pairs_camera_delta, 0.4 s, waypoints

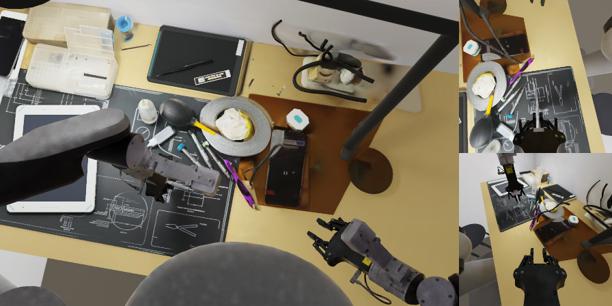R 176 153 1002, -64 -36 68, 62 -76 19, 24. L -125 61 1061, 25 29 92, -29 93 -21, 9. Camera 1096, 0 -23 -97

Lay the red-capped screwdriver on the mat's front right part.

R: position x=+0 y=+0 z=+0 rotation rx=+0.0 ry=+0.1 rz=+0.0 grip=-1 | L: position x=+8 y=+16 z=+29 rotation rx=-0.1 ry=+1.6 rz=+6.3 grip=-9
